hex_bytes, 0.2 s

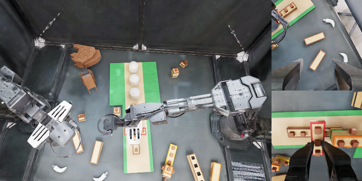R 8 783 190, -1 100 -1, -3 1 100, 13. L -216 622 132, 29 94 -19, -55 1 -83, 47. Camera 867, 1 90 44, 100 -1 0

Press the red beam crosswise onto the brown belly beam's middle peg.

7F17E382A800800800FFF8008008008008008003DB
